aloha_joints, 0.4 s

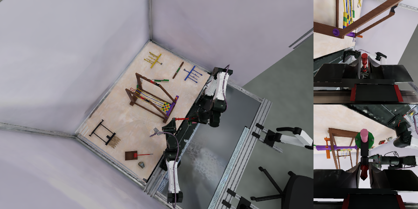R joints 110 75 67 -64 34 -104, 24 -9 224, 42 44 -79, -52 83 19, 25. L joints -55 23 16 -3 0 -98, 128 65 215, 57 -80 -19, 22 -8 97, 20. Camera 128 300 1298, 15 -24 -96, -84 -54 1
[-0.961, 0.401, 0.272, -0.060, -0.002, -1.709, 0.22, 1.915, 1.313, 1.164, -1.117, 0.596, -1.821, 0.28]

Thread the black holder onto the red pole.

[-1.034, 0.401, 0.275, -0.064, -0.077, -1.730, 0.00, 1.915, 1.313, 1.164, -1.117, 0.596, -1.821, 0.00]
